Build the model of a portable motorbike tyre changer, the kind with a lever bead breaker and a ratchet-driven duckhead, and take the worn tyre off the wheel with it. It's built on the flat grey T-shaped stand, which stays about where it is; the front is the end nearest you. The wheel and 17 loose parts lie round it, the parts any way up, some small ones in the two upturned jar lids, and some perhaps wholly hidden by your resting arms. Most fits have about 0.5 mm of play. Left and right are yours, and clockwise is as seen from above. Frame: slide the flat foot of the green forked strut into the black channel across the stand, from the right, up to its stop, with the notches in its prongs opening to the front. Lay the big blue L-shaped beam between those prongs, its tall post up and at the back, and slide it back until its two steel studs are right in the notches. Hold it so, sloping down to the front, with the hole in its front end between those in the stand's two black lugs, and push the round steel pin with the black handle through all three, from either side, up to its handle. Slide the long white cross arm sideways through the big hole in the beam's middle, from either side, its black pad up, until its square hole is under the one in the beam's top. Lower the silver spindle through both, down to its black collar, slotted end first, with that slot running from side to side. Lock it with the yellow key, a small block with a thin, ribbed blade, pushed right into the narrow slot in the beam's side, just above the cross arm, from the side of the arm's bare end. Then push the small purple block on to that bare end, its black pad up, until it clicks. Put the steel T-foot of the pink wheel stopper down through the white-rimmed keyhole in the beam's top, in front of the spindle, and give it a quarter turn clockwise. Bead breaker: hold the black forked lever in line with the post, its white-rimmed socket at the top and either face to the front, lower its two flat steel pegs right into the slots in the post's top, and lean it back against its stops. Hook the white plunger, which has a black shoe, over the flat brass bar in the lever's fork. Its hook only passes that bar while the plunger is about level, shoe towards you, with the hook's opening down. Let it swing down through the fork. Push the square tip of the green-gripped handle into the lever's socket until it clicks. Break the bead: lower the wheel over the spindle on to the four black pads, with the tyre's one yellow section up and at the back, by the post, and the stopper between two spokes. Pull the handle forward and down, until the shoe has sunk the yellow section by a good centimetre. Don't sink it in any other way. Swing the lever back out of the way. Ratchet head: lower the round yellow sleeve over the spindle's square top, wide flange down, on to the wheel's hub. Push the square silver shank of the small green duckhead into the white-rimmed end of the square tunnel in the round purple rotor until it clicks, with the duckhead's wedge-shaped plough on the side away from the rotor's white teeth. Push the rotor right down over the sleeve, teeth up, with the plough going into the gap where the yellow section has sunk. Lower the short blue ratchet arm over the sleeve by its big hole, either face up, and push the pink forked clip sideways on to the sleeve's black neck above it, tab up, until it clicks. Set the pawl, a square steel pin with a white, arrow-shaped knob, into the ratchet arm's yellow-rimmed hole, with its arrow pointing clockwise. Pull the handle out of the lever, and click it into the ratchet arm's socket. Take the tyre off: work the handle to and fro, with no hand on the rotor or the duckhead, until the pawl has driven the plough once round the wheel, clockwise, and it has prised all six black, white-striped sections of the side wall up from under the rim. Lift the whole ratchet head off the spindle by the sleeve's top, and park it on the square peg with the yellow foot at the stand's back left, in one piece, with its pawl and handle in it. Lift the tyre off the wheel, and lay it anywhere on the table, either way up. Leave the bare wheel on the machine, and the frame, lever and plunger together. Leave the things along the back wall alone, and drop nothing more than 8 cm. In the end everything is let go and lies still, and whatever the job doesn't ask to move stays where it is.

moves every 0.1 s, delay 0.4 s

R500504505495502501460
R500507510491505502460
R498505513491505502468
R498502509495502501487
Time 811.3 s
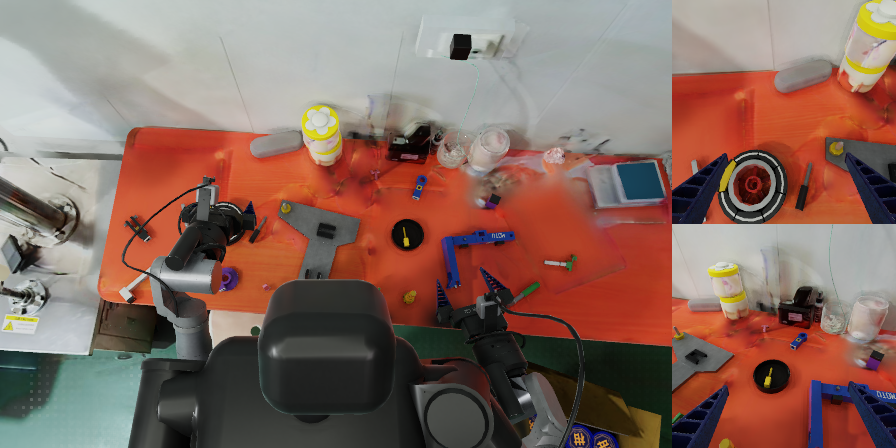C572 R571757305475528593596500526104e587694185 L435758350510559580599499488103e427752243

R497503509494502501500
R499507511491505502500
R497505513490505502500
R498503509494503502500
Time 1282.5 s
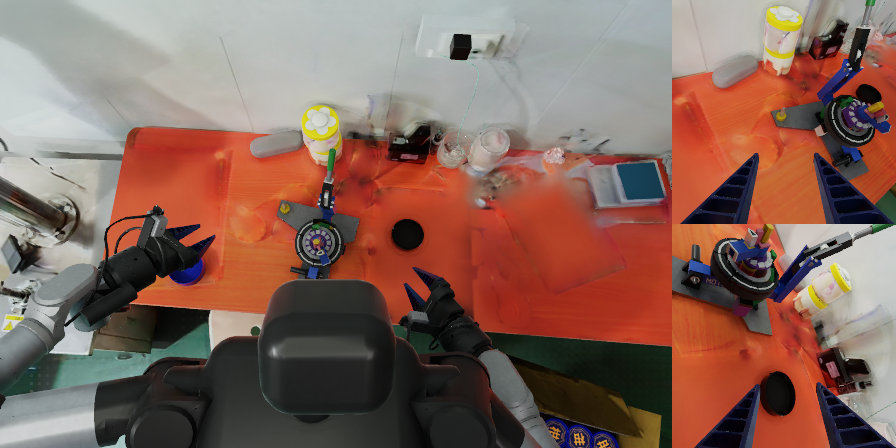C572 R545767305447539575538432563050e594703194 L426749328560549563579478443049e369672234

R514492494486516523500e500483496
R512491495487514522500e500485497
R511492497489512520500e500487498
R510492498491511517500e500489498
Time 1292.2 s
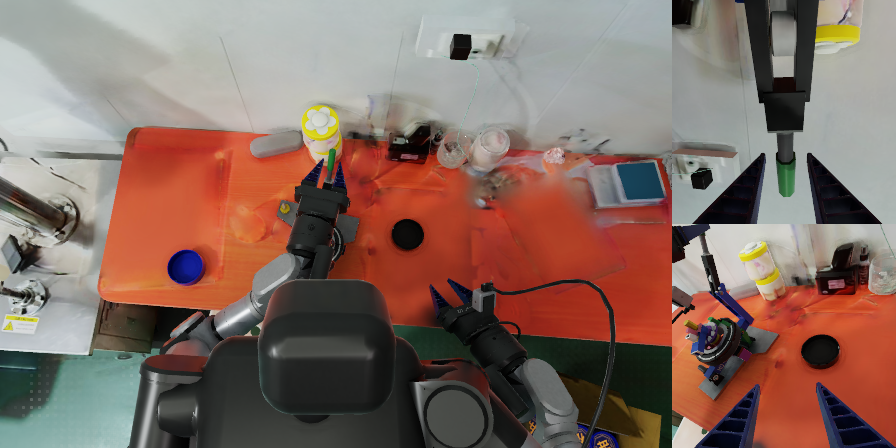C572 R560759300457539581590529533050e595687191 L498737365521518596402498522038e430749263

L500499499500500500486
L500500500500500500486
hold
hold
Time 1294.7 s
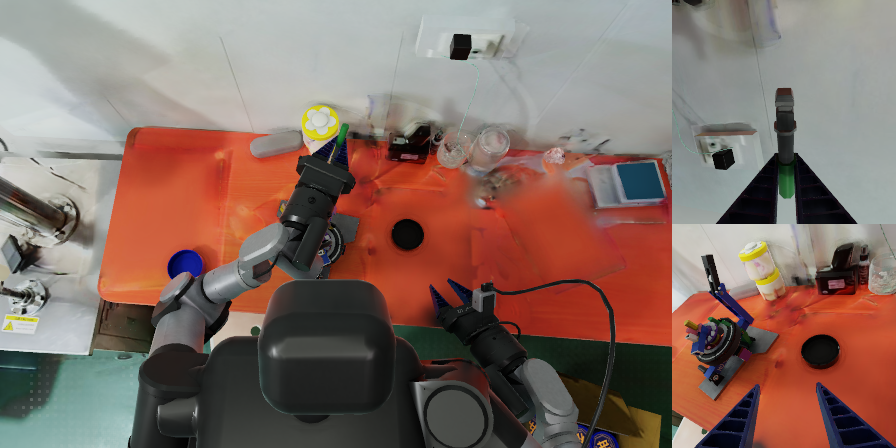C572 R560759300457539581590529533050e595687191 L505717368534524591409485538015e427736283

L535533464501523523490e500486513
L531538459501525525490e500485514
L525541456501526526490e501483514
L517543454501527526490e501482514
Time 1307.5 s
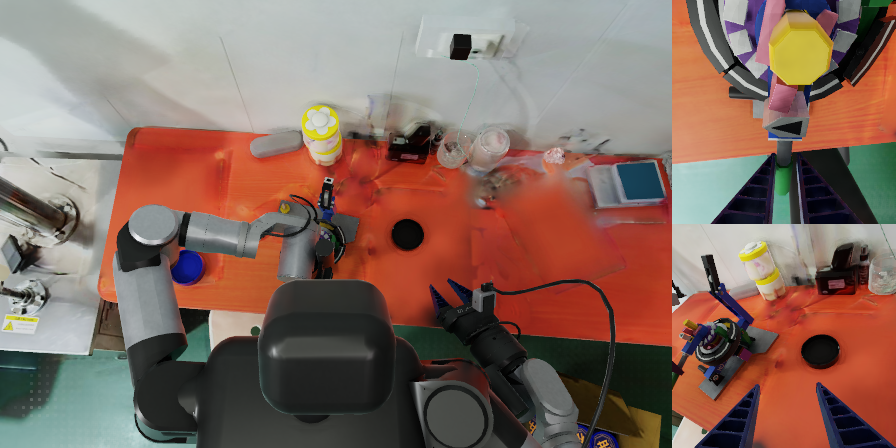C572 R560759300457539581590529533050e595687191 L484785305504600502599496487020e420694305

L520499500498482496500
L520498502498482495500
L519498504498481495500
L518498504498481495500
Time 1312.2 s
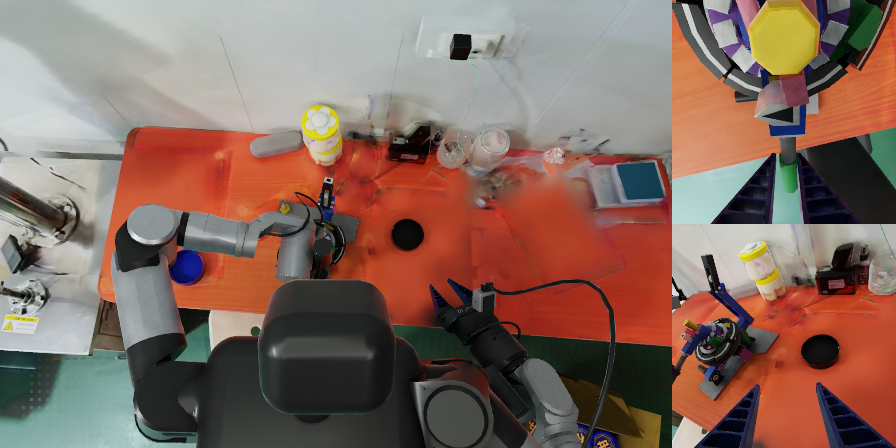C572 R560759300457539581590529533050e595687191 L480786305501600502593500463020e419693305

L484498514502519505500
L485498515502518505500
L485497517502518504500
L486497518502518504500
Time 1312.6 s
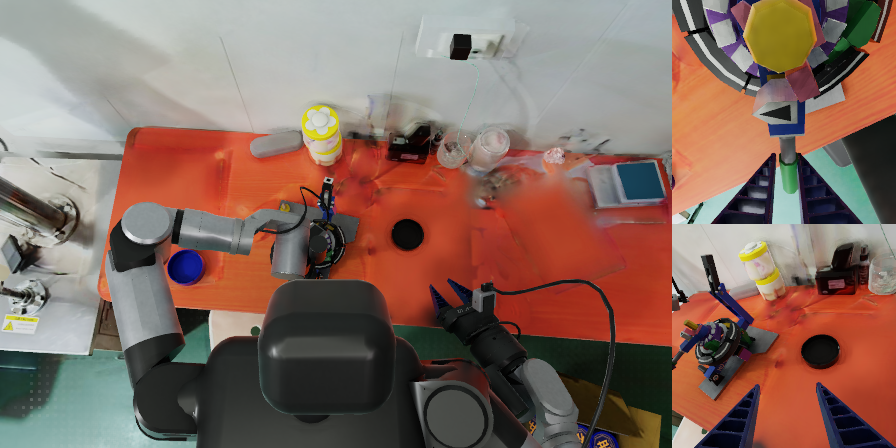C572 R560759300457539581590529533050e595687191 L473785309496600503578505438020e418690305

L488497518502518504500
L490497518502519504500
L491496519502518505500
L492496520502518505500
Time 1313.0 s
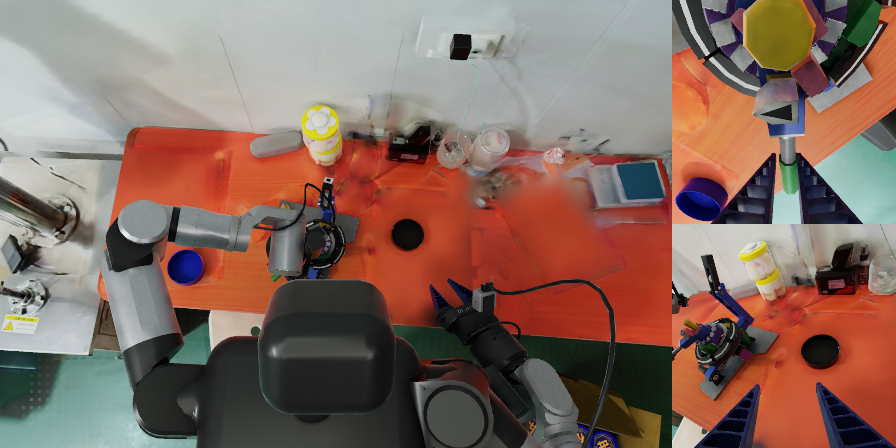C572 R560759300457539581590529533050e595687191 L467784314492599507557511419020e417687305

L493496520502519504500
L498499505501502500500
L501501491500485498500
L504503483499481497500
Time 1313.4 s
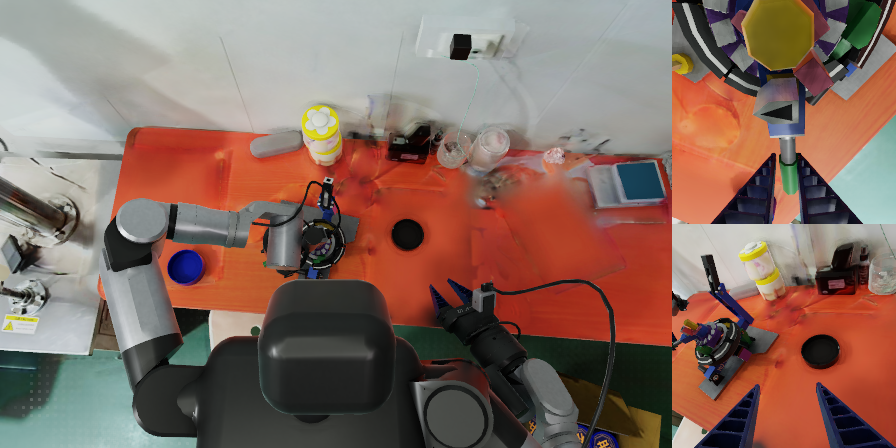C572 R560759300457539581590529533050e595687191 L464783321488599512531515406020e417685305

L506503482499481496500
L508503483499481496500
L509503484499482496500
L510503484498482496500
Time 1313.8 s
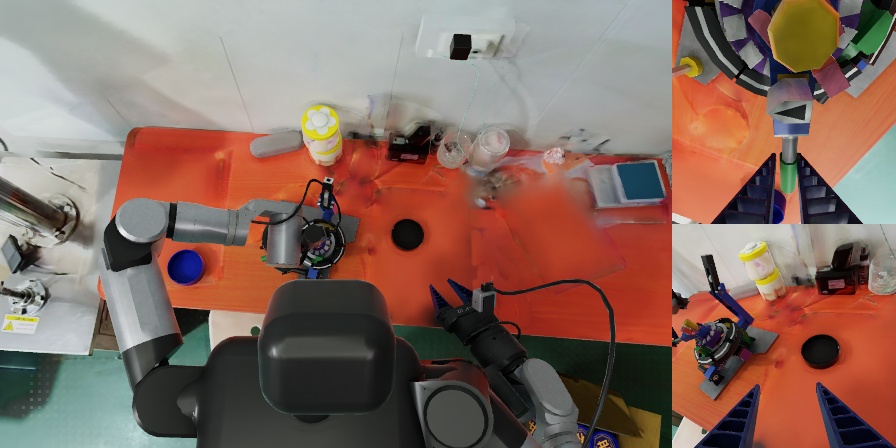C572 R560759300457539581590529533050e595687191 L464783321488599512534516407020e417685305

L511503484498482496500
L513502486499481496500
L514502487499481496500
L514502488498482496500
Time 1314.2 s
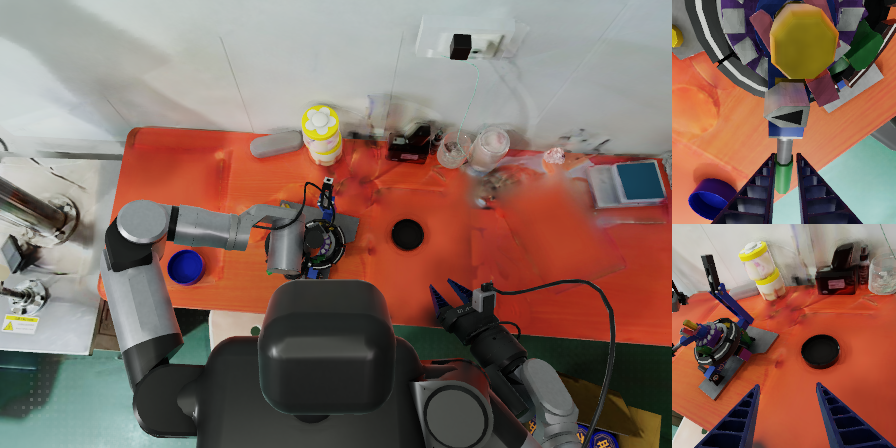C572 R560759300457539581590529533050e595687191 L467784315491599508560512421020e417687305

L515501488498482496500
L516501490499481496500
L517501491499481496500
L517501493499482496500
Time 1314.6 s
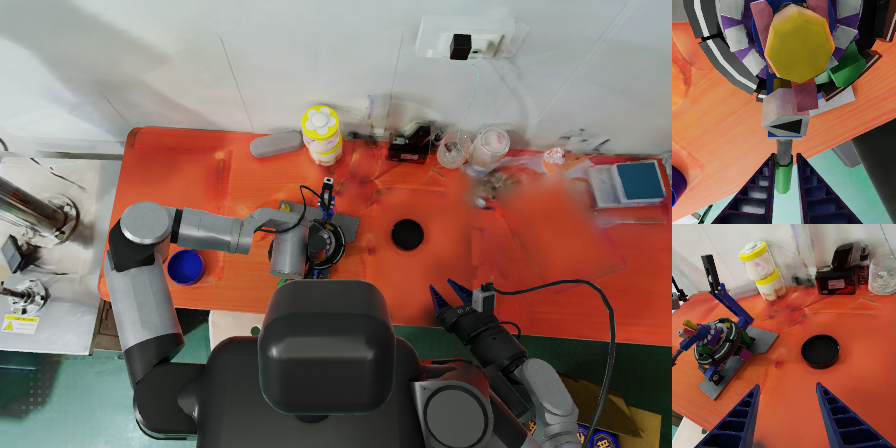C572 R560759300457539581590529533050e595687191 L473785309495600504580506441020e418690305

L517500494499482496500
L518500496499481496500
L518500498499481496500
L518500499499481496500
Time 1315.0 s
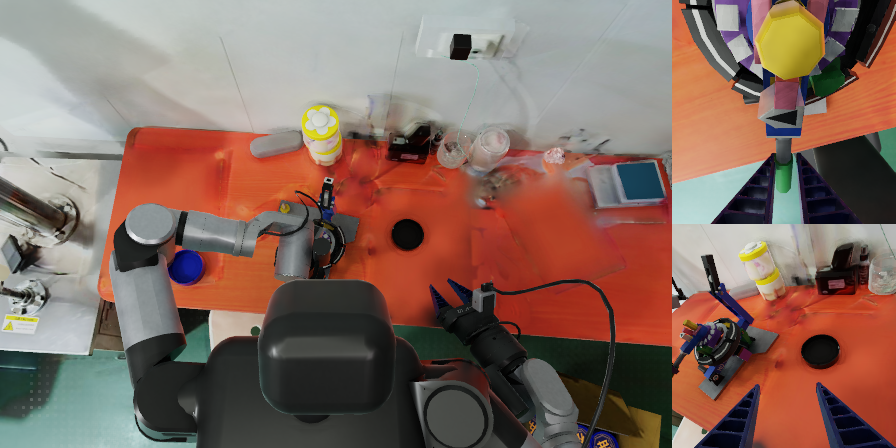C572 R560759300457539581590529533050e595687191 L479785305500600502594500466020e419693305

L518499500499481496500
L519499502499481496500
L518499503499481496500
L518499504499481496500
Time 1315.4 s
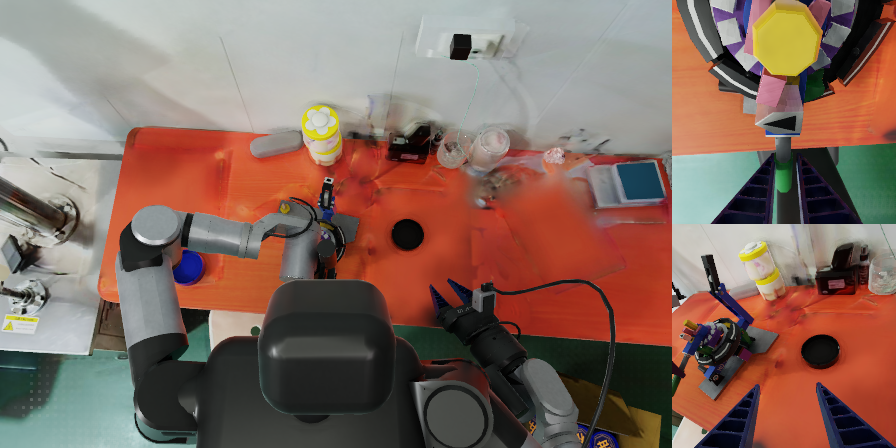C572 R560759300457539581590529533050e595687191 L487785304506600501600494494020e421695305

L517498505499481496500
L517498507499481496500
L517498509499481496500
L515498509499483497500
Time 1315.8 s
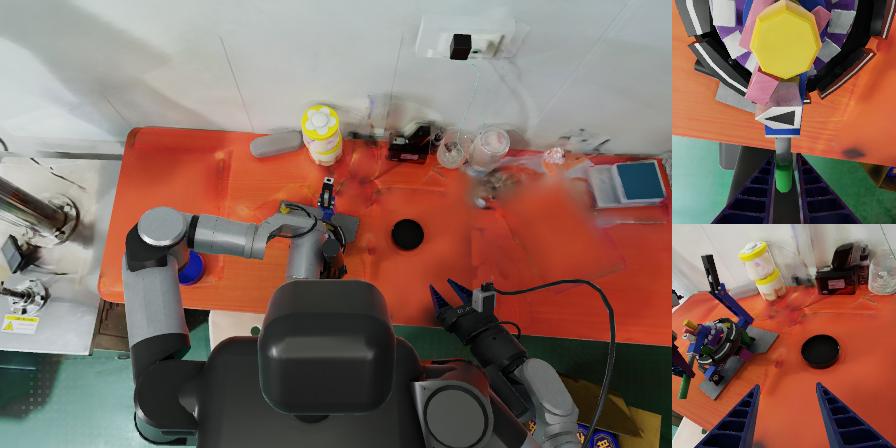C572 R560759300457539581590529533050e595687191 L494785304511599502597489522020e423698305

L511498508500486497500
L509498507500488497500
L505499504500494499500
L504499504500495499500
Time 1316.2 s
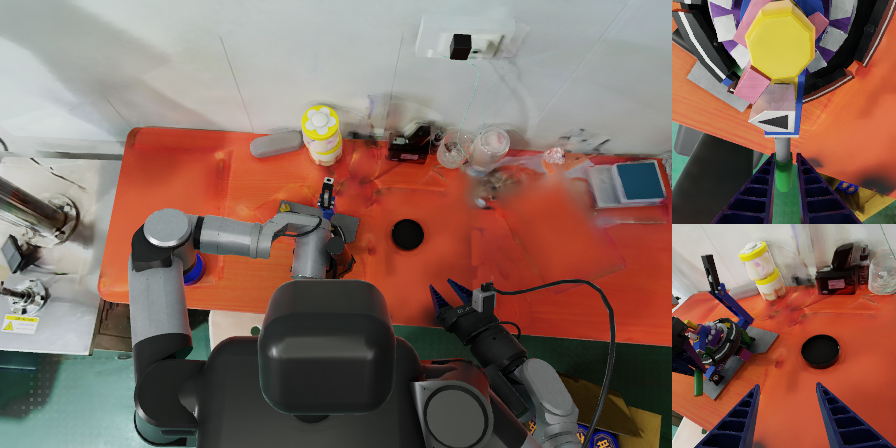C572 R560759300457539581590529533050e595687191 L502784307516599504586484548020e425700305

L504499505500494499500
L504499505500493499500
L504500504500493499500
L504500504500494499500
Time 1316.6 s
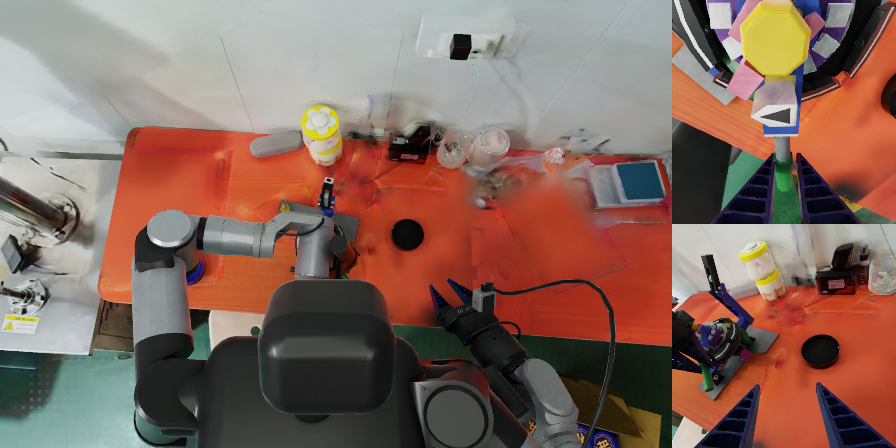C572 R560759300457539581590529533050e595687191 L505783309518598506578482560020e426701305

L504499505500494499500
L502499504500496499500
hold
hold
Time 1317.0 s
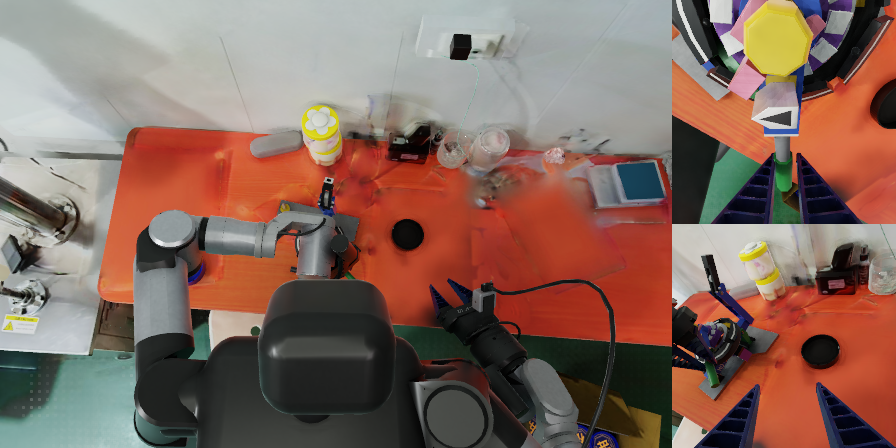C572 R560759300457539581590529533050e595687191 L507783311519598507571481567020e427702305

hold
hold
L494502496500508502500
L488503491501516503500
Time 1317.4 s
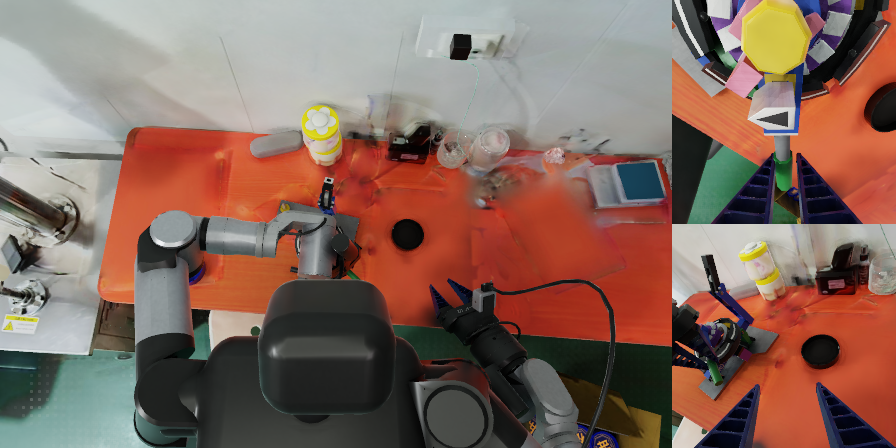C572 R560759300457539581590529533050e595687191 L508783311520598508568480570020e427702305

L484503489501519504500
L484503489501519504500
L484502491501519505500
L483502492501519505500
L482502494502519504500
L481502494501519504500
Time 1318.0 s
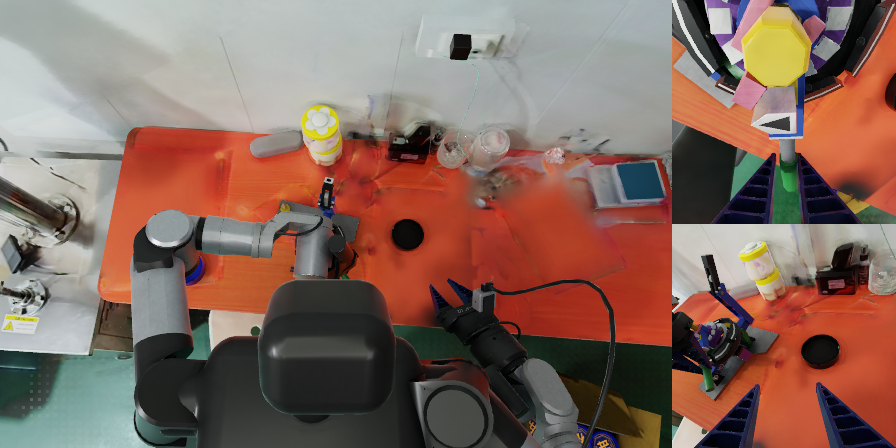C572 R560759300457539581590529533050e595687191 L503784308517598505583483553020e426701305

L481502495501520504500
L481502497501519505500
L480501498501519505500
L481500499501519504500
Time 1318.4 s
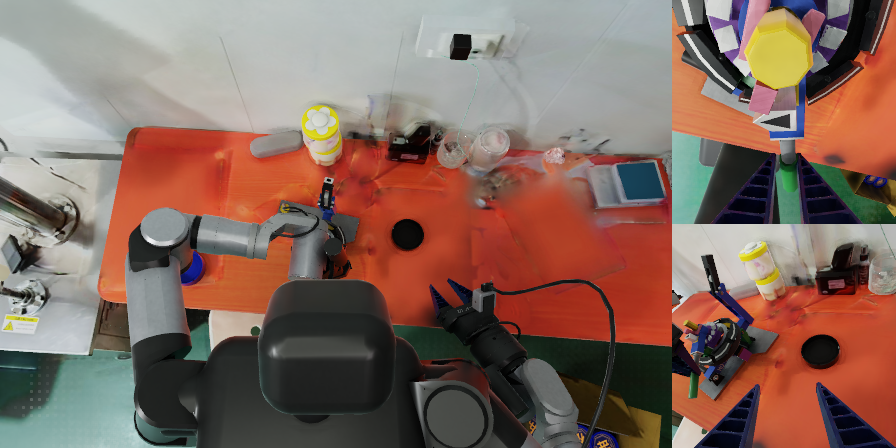C572 R560759300457539581590529533050e595687191 L496785305513599503595487527020e424699305

L480501501501519504500
L480501502501519505500
L480500503501519505500
L481499505501519504500
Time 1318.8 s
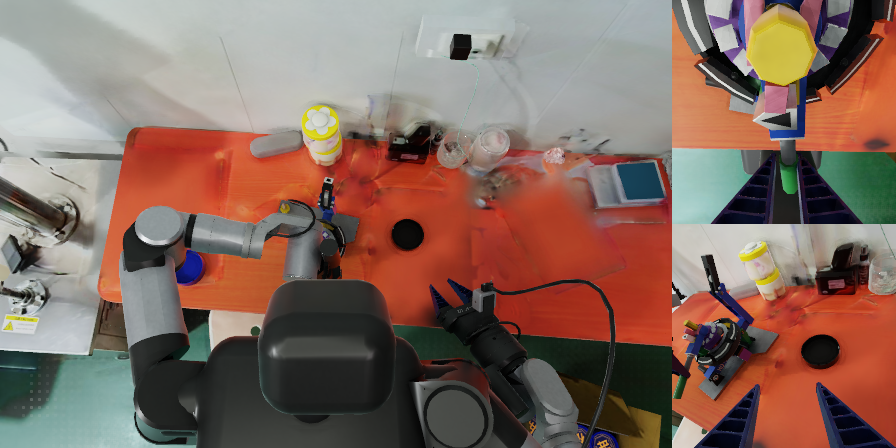C572 R560759300457539581590529533050e595687191 L489785304507600501600493498020e422696306

L481499506501519504500
L482499507502519505500
L483499508502519505500
L483499510501519504500
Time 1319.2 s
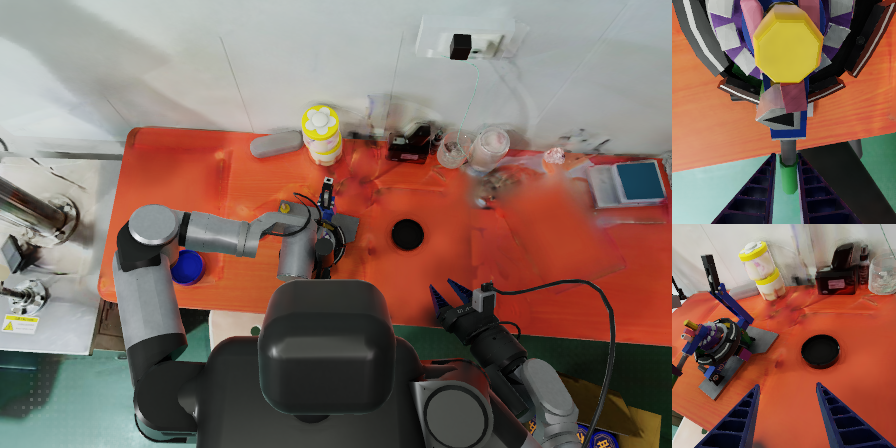C572 R560759300457539581590529533050e595687191 L481786305502600501595499470020e420694305

L483498512501519504500
L485498513501518504500
L486498514502518505500
L486498515502518505500
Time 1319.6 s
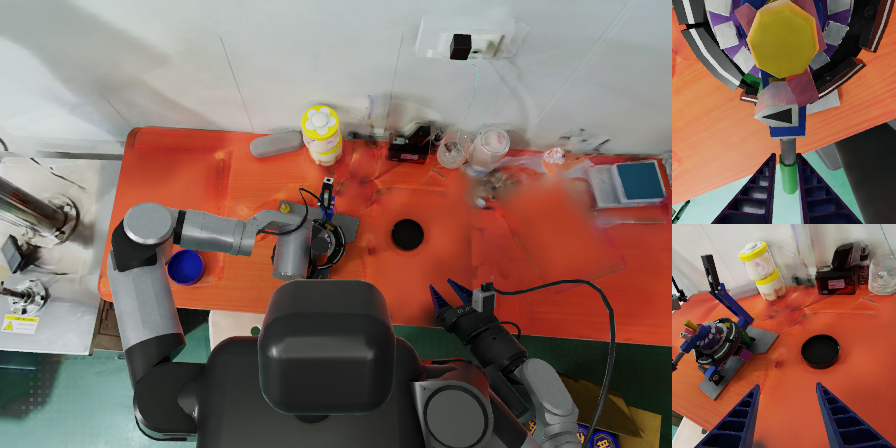C572 R560759300457539581590529533050e595687191 L474785308497600503583505444020e418691305

L488497516502519504500
L488497517502519504500
L490496517501518504500
L491496518501518504500
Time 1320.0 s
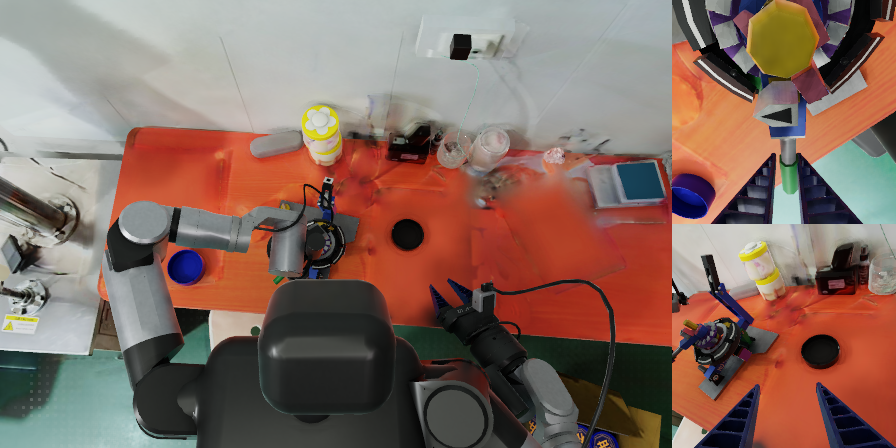C572 R560759300457539581590529533050e595687191 L469785313492599506563510423020e417688305

L493496519502518504500
L494496519502519505500
L499499504501503501500
L503502489500486497500
